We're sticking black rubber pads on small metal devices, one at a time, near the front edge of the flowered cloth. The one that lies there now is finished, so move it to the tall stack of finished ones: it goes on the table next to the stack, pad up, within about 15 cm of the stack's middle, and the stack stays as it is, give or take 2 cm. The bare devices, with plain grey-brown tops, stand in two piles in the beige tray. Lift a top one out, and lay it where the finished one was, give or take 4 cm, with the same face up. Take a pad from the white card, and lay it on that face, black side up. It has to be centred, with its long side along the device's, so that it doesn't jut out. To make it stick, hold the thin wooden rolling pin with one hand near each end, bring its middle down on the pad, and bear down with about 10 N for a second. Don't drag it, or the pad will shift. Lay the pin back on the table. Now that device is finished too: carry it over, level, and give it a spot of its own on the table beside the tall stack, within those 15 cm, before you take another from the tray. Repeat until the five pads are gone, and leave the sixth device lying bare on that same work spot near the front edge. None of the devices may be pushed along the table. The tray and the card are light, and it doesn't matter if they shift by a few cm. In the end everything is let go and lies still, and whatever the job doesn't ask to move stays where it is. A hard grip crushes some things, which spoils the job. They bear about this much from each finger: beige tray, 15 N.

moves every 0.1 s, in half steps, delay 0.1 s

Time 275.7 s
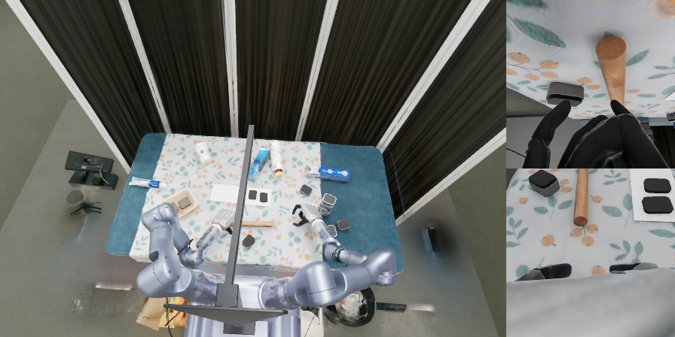C559 R553820373423564499502505600044e606732297 L485819364571568483523500597043e423735344

L473502522494480490500
L484502510496490496500
L489502508498492495500
L488502510496490494500
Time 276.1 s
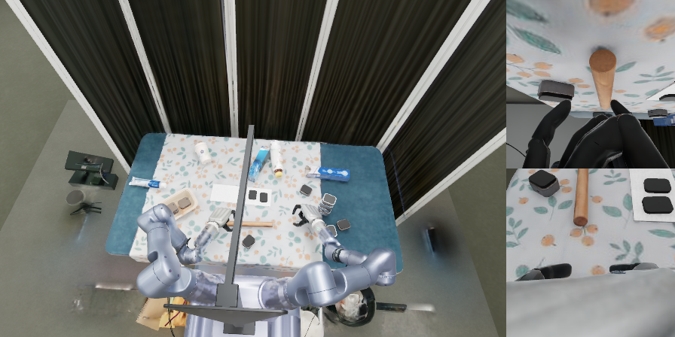C559 R553820373423564499502505600044e606732297 L481819368577563488513503599043e420735343

L488502510496490494500
L487502509497490496500
L487502507497490496500
L488500510496490494500
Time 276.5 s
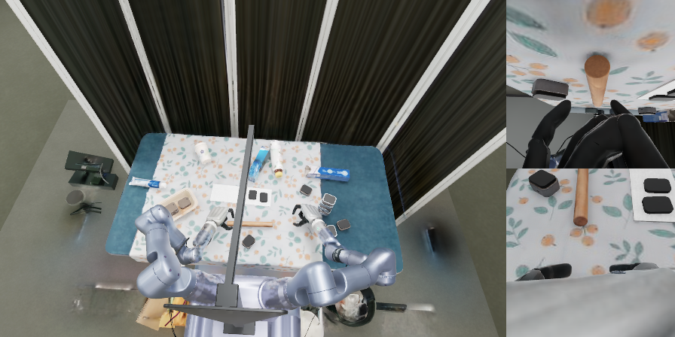C559 R553820373423564499502505600044e606732297 L480819370580559492507504600043e418735342

L489502508497492496500
L491502504
L496502500
L496502498
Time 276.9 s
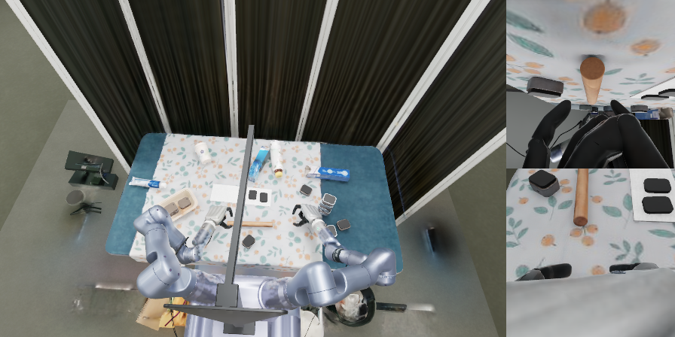C559 R553820373423564499502505600044e606733297 L478819371582557495503505600043e417735342

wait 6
R480502499
R460504495
R437504493
R432506493
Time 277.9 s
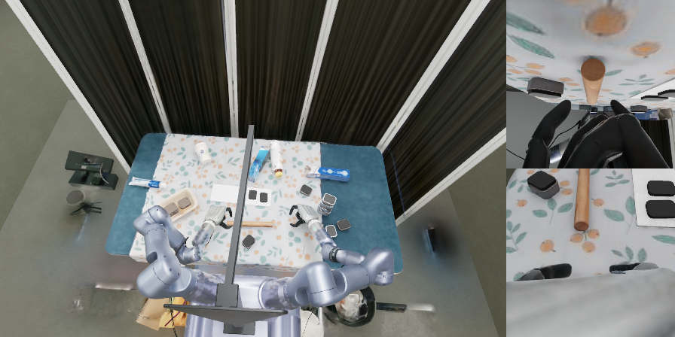C559 R548821373424565498502505600044e605735298 L478820371582557495502505600043e417735342

R429508494
R430508492
R435508492 L500512500
R443508494 L500522500
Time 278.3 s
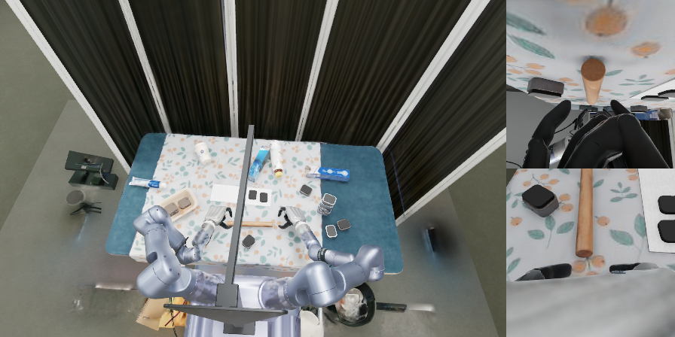C559 R534823371424565499502505600044e600740302 L478820371582557495502505600043e417736342

R457508496 L501522498
R468510497 L502520501
R475510496 L502518501
R479510496 L501516498
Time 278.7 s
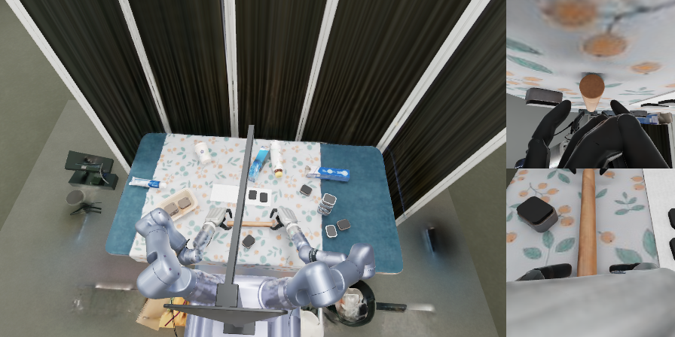C559 R526825370423564499502505600044e596745304 L478824371582558495502505600043e418738340

R483510498 L501514498
R489506499 L502510501
R496508500 L502510501
R500512500 L502512501
